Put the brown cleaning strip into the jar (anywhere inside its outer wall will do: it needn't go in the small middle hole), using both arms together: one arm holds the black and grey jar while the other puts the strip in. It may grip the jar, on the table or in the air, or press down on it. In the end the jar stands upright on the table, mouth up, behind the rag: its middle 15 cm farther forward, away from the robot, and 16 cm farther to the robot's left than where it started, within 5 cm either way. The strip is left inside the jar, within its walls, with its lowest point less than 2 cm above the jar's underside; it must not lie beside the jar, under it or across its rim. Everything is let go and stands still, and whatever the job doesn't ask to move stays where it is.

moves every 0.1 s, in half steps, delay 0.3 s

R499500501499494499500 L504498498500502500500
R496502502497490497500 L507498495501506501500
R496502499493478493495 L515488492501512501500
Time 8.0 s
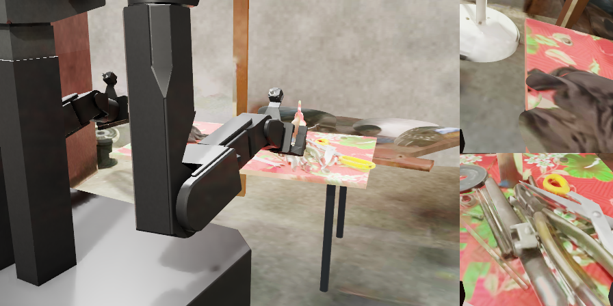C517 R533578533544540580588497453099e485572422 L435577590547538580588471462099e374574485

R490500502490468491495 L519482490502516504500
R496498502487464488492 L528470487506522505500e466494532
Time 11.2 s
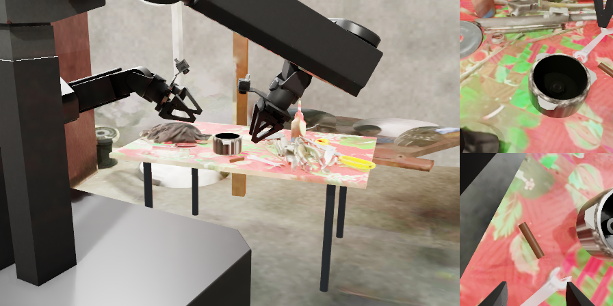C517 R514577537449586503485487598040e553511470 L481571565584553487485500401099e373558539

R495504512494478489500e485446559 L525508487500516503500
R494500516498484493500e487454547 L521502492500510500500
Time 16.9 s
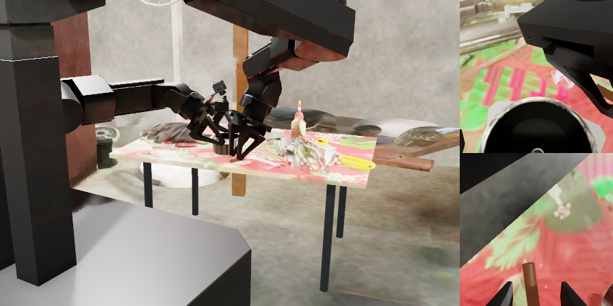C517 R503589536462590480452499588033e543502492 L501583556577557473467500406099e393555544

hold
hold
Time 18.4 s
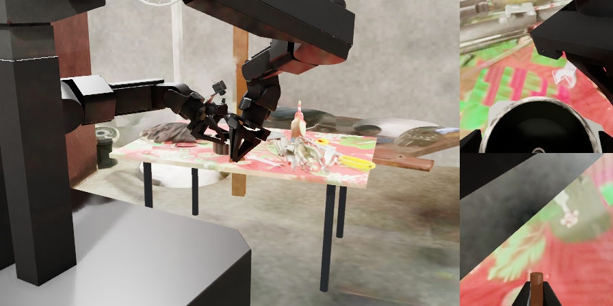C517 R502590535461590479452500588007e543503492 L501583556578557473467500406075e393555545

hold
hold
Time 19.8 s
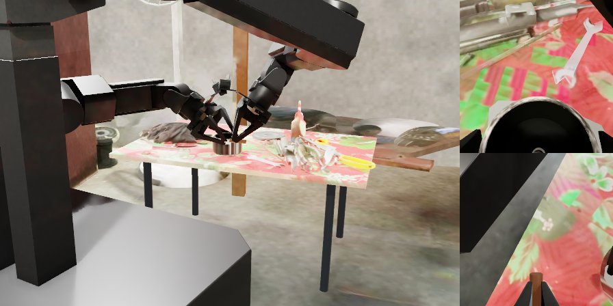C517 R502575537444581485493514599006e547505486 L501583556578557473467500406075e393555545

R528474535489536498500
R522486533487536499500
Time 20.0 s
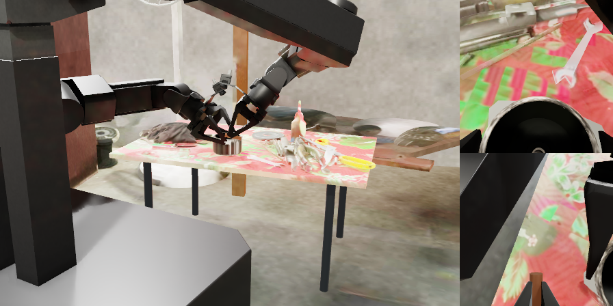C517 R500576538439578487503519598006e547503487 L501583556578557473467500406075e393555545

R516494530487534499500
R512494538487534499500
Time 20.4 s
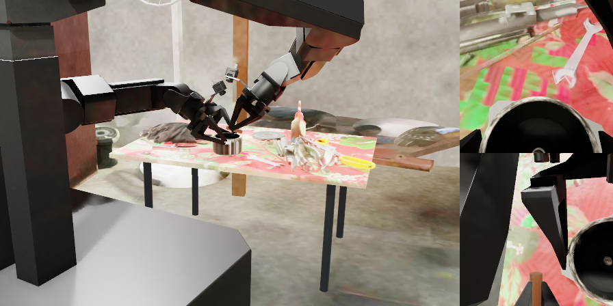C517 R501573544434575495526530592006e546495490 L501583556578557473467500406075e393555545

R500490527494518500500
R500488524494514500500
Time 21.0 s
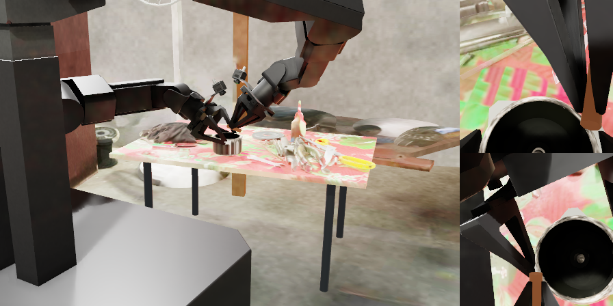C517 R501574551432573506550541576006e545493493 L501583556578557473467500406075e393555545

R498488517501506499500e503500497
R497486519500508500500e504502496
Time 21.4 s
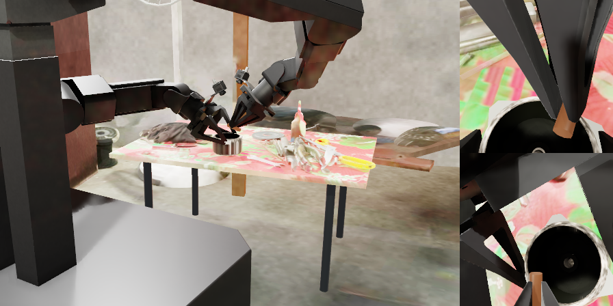C517 R501574553432573508556544571006e544493493 L501583556578557473467500406075e393555545

hold
R497496500
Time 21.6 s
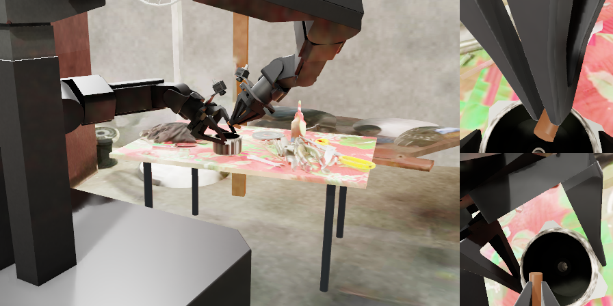C517 R501572556432573510557544569006e544493493 L501583556578557473467500406075e393555545

hold
hold
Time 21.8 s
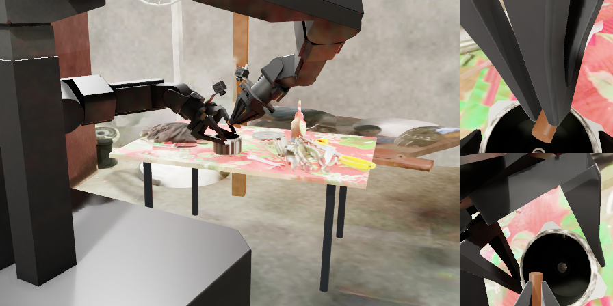C517 R501572555433573510558544569006e544493493 L501583556578557473467500406075e393555545

hold
hold
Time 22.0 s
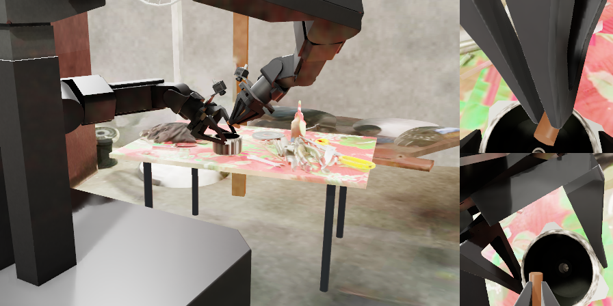C517 R501572555432573510557544569006e544493493 L501583556578557473467500406075e393555545

hold
R495504503
R492512503
R485526502
R480534504
R478532507
R486518509
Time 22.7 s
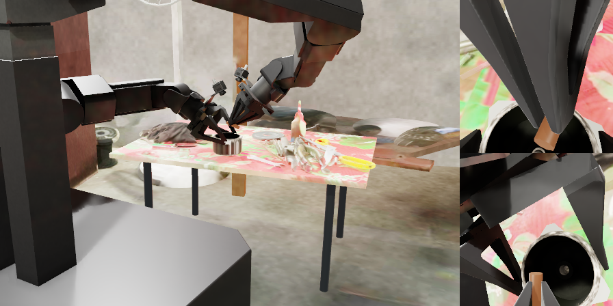C517 R500574555432572511558544569006e544495493 L501583556578557473467500406075e393555545

R493514507
R495514509
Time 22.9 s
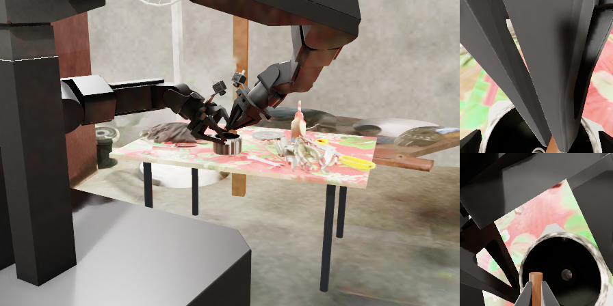C517 R498576555432572510557545569006e543496494 L501583556578557473467500406075e393555545

R492518506
R489516506
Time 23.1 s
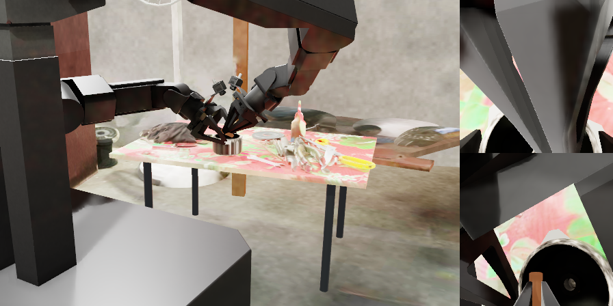C517 R497578555431572510557545569006e542498495 L501583556578557473467500406075e393555545

R492514506
R493514507
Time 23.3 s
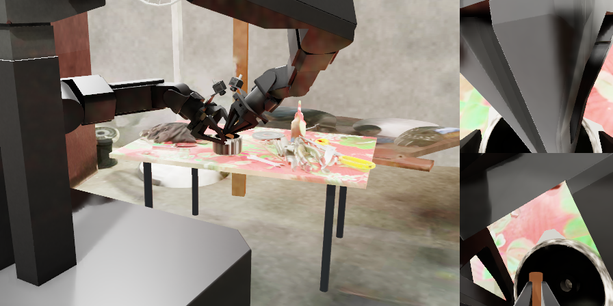C517 R496579556432572510557545569006e542498495 L501583556578557473467500406075e393555545

R493512507
R495508506
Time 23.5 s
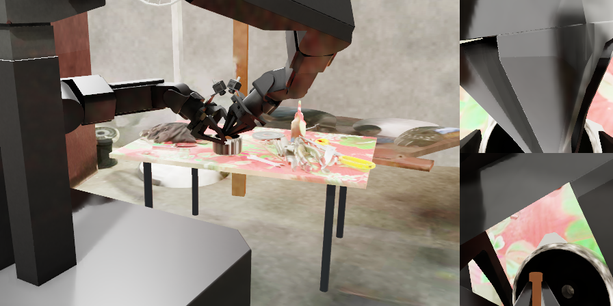C517 R495580556432572510557545569006e541499495 L501583556578557473467500406075e393555545

R496504504
R499504504
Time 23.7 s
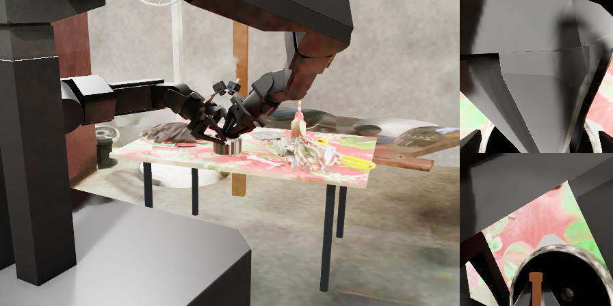C517 R495581556432572510557545569006e541500496 L501583556578557473467500406075e393555545

R499502504
R499502504
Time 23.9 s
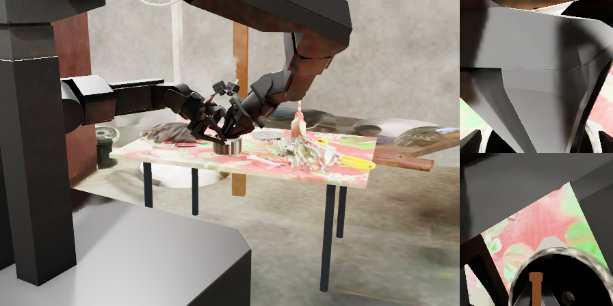C517 R495582556432572510557545569006e541500496 L501583556578557473467500406075e393555545

R499502504
R499502504
R499502504
R499502504
R497502503
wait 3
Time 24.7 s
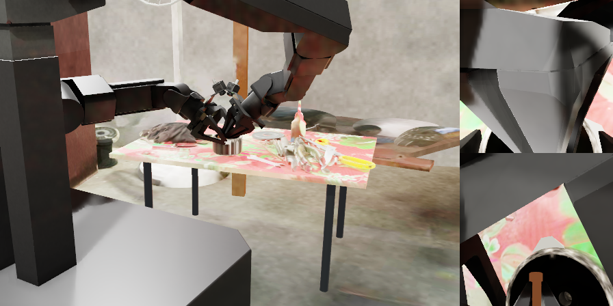C517 R495582556432573510557544569006e541500496 L501583556578557473467500406075e393555545

hold
R500500500500500500514
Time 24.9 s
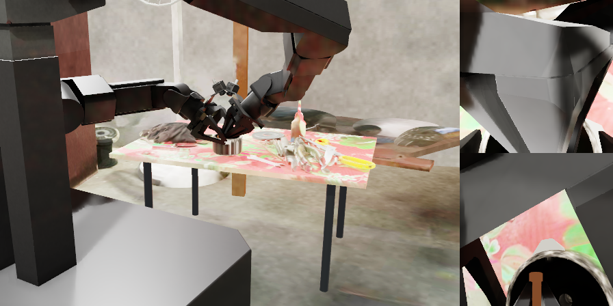C517 R495582556432573510557544569006e540500496 L501583556578557473467500406075e393555545

R500500500500500500512
R500500500500500500508
hold
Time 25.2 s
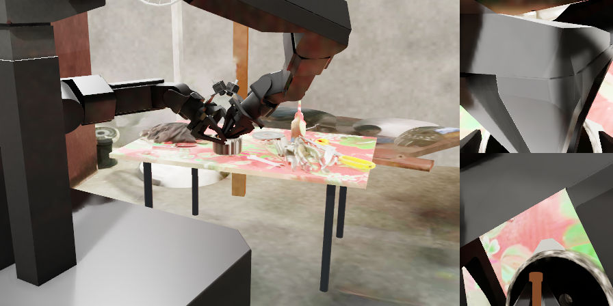C517 R494582556432573510557544569009e540500496 L501583556578557473467500406075e393555545

hold
hold
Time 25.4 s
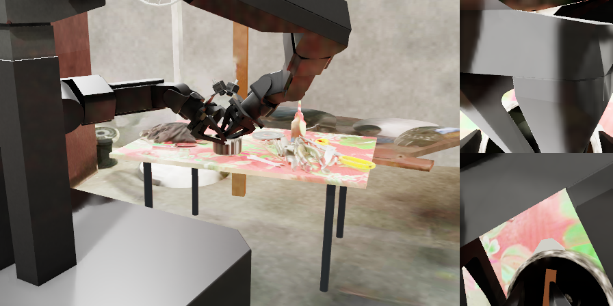C517 R494582556432573510557544569017e540500496 L501583556578557473467500406075e393555545

R506492500
R511484499
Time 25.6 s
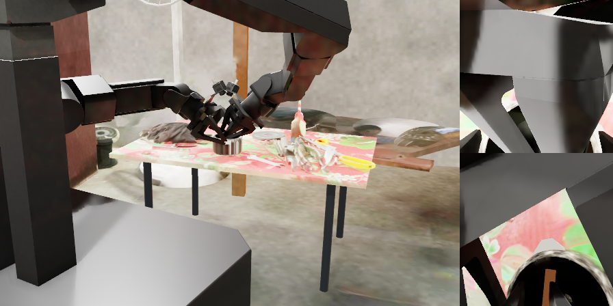C517 R494582556432573510557544569017e540500496 L501583556578557473467500406075e393555545

R528460496 L500496500
R541438496 L501494501
R573420490504502498517 L501472501
R588418485504502498517 L500450500
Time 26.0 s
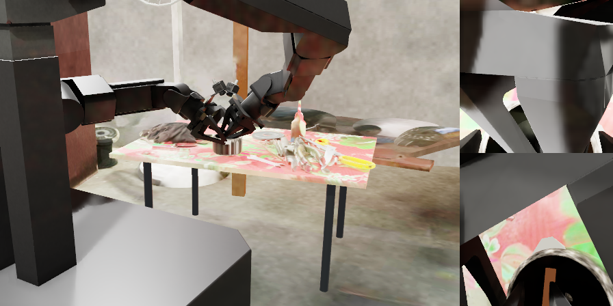C517 R495582556432573509557545569017e541500496 L501583556577557473467500406075e393555545

R584432478501502499530 L501442514501492496500
R575446479503502497521 L500444527503486494500
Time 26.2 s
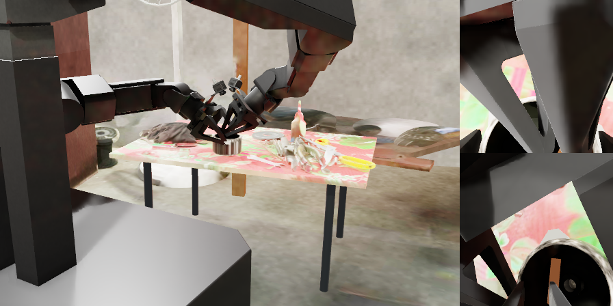C517 R498577555431572509556546569020e543497494 L501582556577558473467500406075e393555545

R564458482503502497512e525478463 L496456526501488496500
R555464487500504497508e521482468 L490470542500478497500
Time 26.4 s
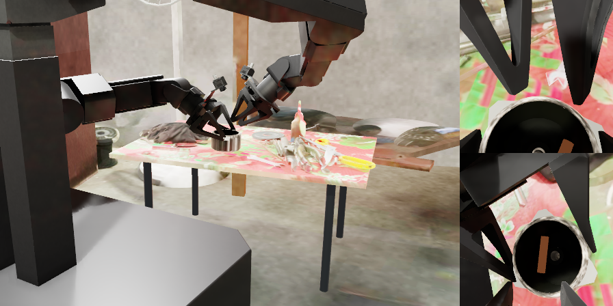C517 R505570553431572509556545569037e546493490 L501579556576559473467499405075e393555544

R544464493503506500507 L482480562500464497500
R528478496 L476488569500460497500
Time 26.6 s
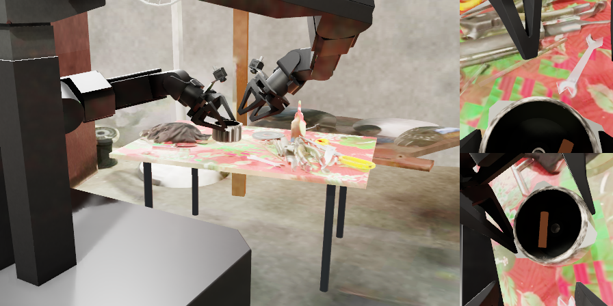C517 R511566551431572508556545570053e549490487 L501574558578558477472500404075e393555544

R520478502 L473492567500460500500
R514480505 L476492569500460500500
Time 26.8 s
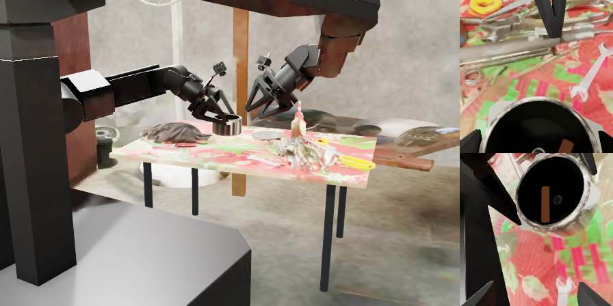C517 R514564549431572509557545569058e550489485 L501571563580558485481500402075e392555544

R512480505 L478486569503460497500
R512480505 L481494569501462499500
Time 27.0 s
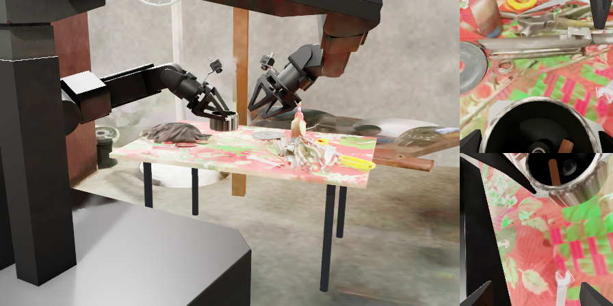C517 R516564548432572509557545568059e551489484 L498571572581558499500499400075e390557541

R512480505 L484500563498464496500
R512482505 L494500540498476496500
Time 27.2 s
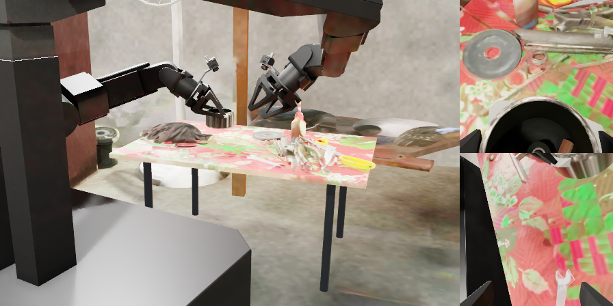C517 R516564548432572509557545569059e551489484 L495570578580559509511500401075e389558540

R512482505 L490510542499478499500
R512482505 L486518557499470499500
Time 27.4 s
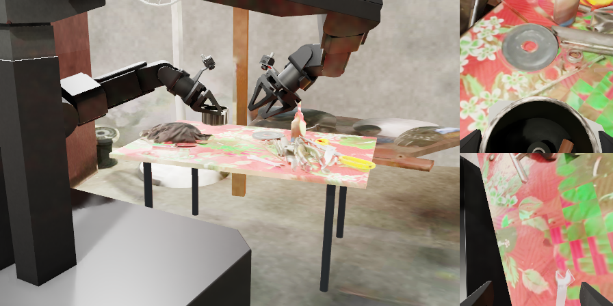C517 R516564548432572509557545569059e551489484 L493570586578558521525501403075e389559539

R512482505 L487516550496474499500
R512482505 L489520549497476500500
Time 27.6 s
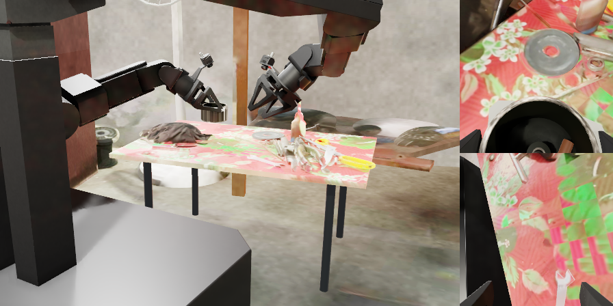C517 R516564548432572509557545569059e551489484 L492569590577557528533501406075e390559538

R512482505 L489520557499472501500
R512482505 L491518546497476500500
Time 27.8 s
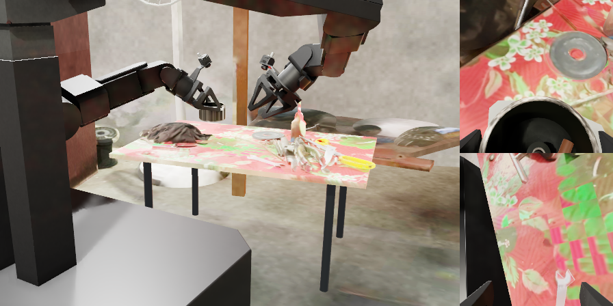C517 R516564548432572509557545569059e551489484 L490570596574557535542501409075e390560537

R511486502 L498516536499484499500
R507494498 L500520530500486497500
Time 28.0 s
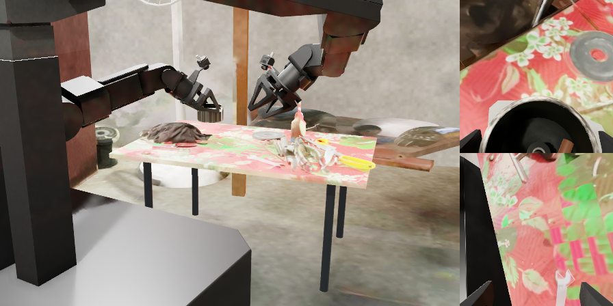C517 R516563548432572509557545569059e551489484 L488572601570557542550501414075e391560537

R503498500 L497526530499486499500
R501498499 L498522523497490500500
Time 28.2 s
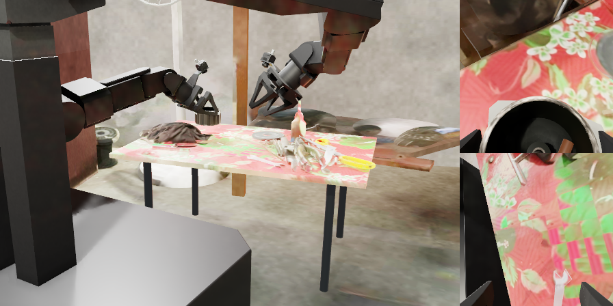C517 R517562549432573510557544569059e551488484 L487575605567558547557501418075e393560537

L502516515
L505510512501496499500
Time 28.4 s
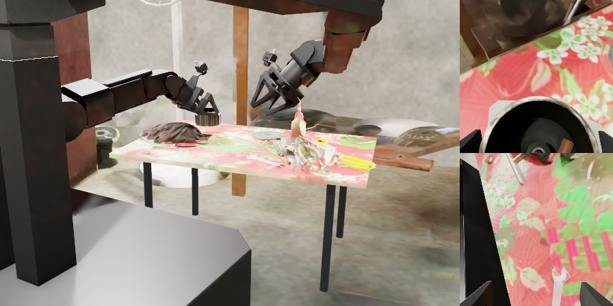C517 R517562549432573511558544569059e551488483 L486577608565557550561500421075e393560536

L506510511
L506512508
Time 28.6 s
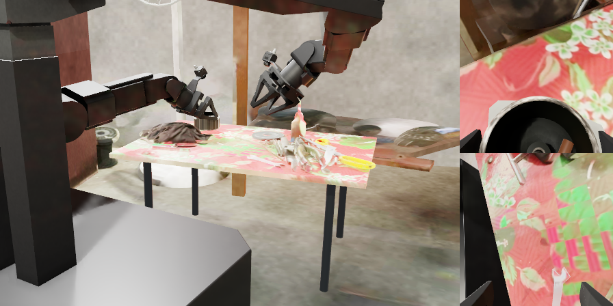C517 R517562549432573511558544569059e551488483 L485579609564558551563500422075e394560536

L503512508500496500500
L503504508
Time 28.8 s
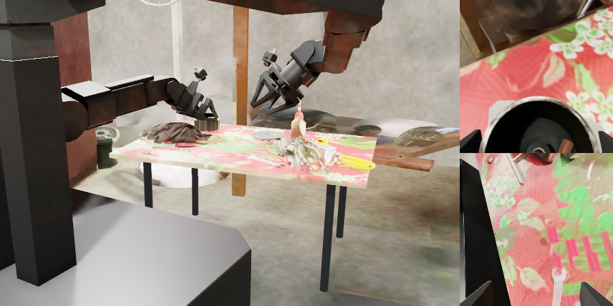C517 R518562549432573511558544569059e551488483 L485581610563557552564500423075e394560536

L507502504
L507506504
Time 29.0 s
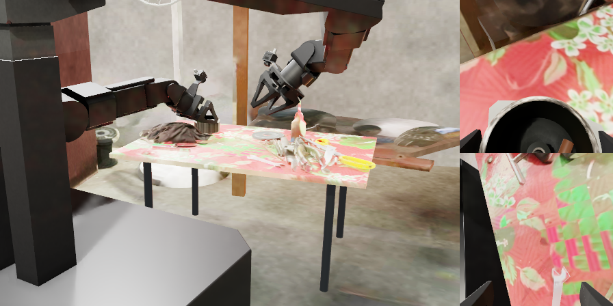C517 R518562549432573511558544569059e551488483 L485582610563557552564500423075e394560536

L506506503
L504506501
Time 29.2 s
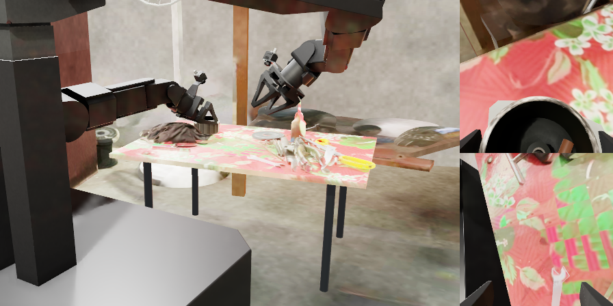C517 R518561549432573511558544569059e551488483 L485583611562557553565500424075e395560536

L503506500
L503506500
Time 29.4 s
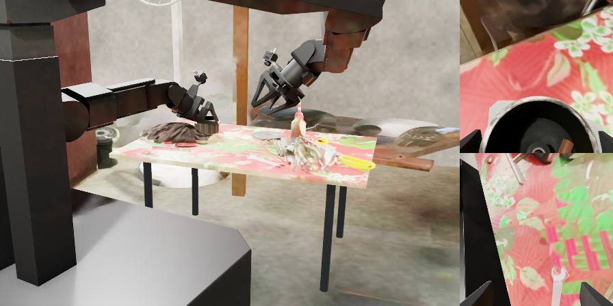C517 R518561549432573511558544569059e551488483 L486583611563557553565500424075e395560536

L504506501
L504506501
L503506500
L503506500
L503506500
L503506500
L503506500
L503506500
L501506501
L500506500
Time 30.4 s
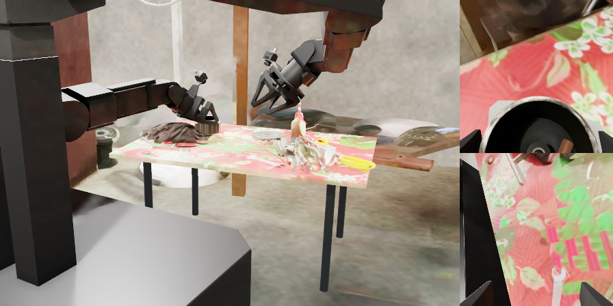C517 R518561549432573511558544569059e551488483 L486583611563557554565500424075e395560536

L497504500
L499504499
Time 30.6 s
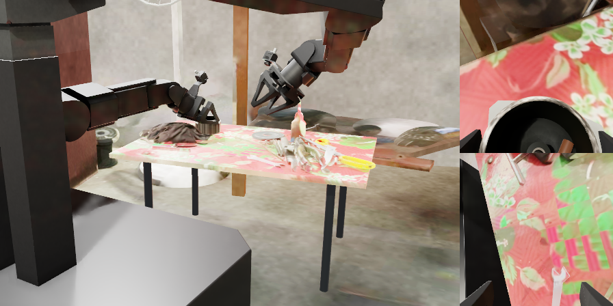C517 R518561549432573511558544569059e551488483 L486583611563557554565500424075e395560536

L497504500
L499504499
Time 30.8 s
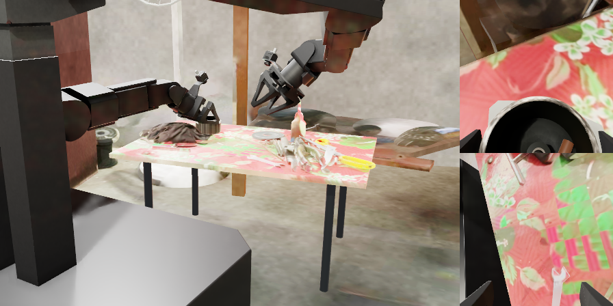C517 R518561549432573511558544569059e551488483 L486583611563557554565500424075e396560536

L499504499
L499504499
L499504499
L499504499
L499504499
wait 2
L497502500499500501526
L499502501499500501526
L500498503501500499517
L501494501
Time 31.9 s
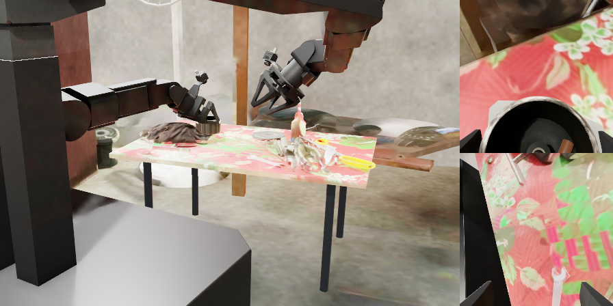C517 R518561549432573511558544569059e551488483 L486583611562557553565500424079e396560536

L501492501
L501492501
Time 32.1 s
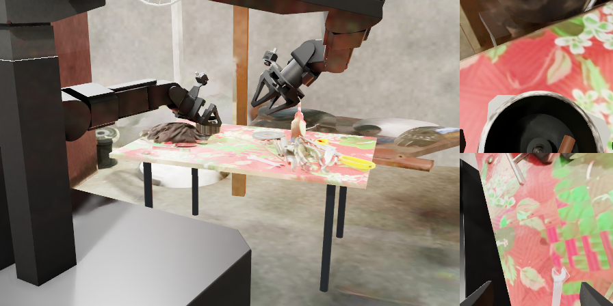C517 R518561549432573511558544569059e551488483 L486584611562558553565500424098e396560536

L501492501
L499486499
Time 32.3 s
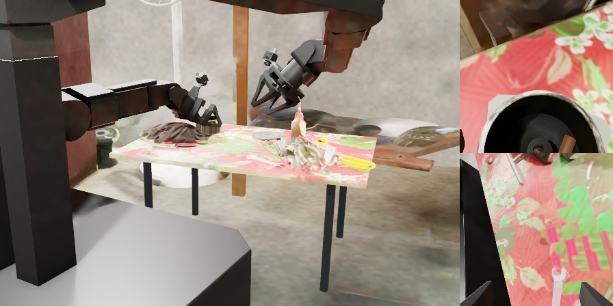C517 R518561549432573511558544569059e551488483 L486584611562558553565500424099e396560536

L496478496
L485456487
L473440479
L457430464
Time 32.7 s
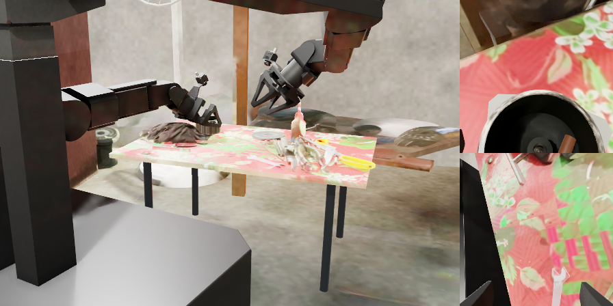C517 R518561549432573511558544569059e551488483 L486584611562559553565500424099e396560536

L441424461
L449434470505500497500
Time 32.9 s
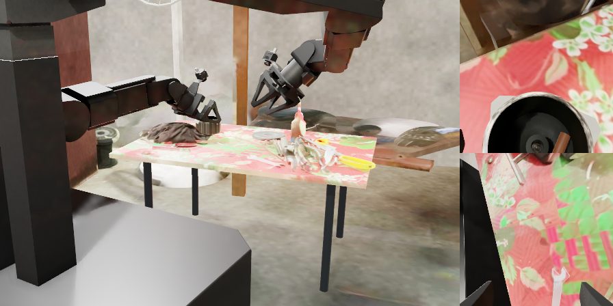C517 R518561549432573511558544569059e551488483 L485579608562559552565500424099e394561535

L465448479505500494500
L484468491
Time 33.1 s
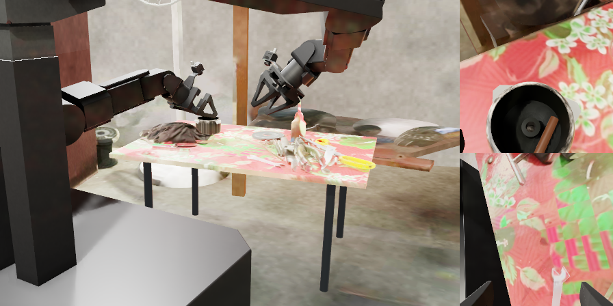C517 R518561549432573511558544569059e551488483 L481575605561560552565499424099e392563533

L487488496
L490498499
